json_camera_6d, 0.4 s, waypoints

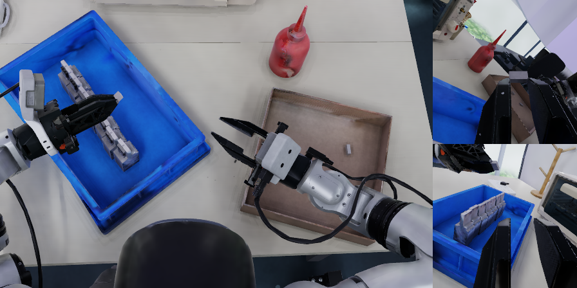R 9 -21 754, -87 -49 9, 50 -87 5, 20. L -149 -58 742, 87 -46 17, 37 40 -84, 15. Camera 861, 6 -34 -94
{"right": {"position": [0.009, -0.021, 0.754], "rotation": [-0.056, -0.090, -0.994, 0.498, -0.865, 0.050], "gripper": 0.020}, "left": {"position": [-0.149, -0.058, 0.742], "rotation": [-0.320, -0.793, -0.518, 0.374, 0.397, -0.838], "gripper": 0.015}}

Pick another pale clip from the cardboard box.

{"right": {"position": [0.071, -0.002, 0.777], "rotation": [-0.313, -0.474, -0.823, 0.479, -0.827, 0.294], "gripper": 0.020}, "left": {"position": [-0.227, -0.072, 0.756], "rotation": [0.029, -0.665, -0.747, 0.575, 0.622, -0.532], "gripper": 0.000}}
